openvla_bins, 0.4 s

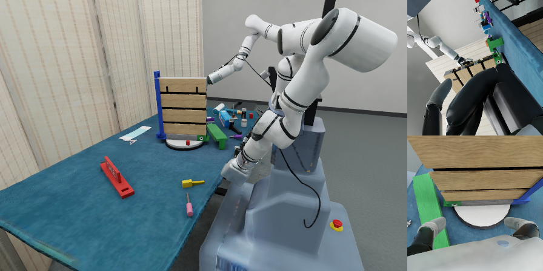R -48 -188 1165, -13 96 -24, -98 -10 15, 86, tips -5 74 141, -13 147 153, -15 87 76, -34 79 72, -51 80 66. L 106 79 771, -5 -45 89, -37 84 40, 72, tips 5 78 138, 19 142 152, 21 87 84, 37 78 73, 54 80 67. Camera 486, -1 -92 -40

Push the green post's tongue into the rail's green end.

156 150 137 145 111 118 195 128 128 128 128 127 128 128 128 128 128 128 128 128 128 128 128 128 128 128 128 128 190 128 128 128 128 128 128 128 128 128 128 128 128 128 128 128
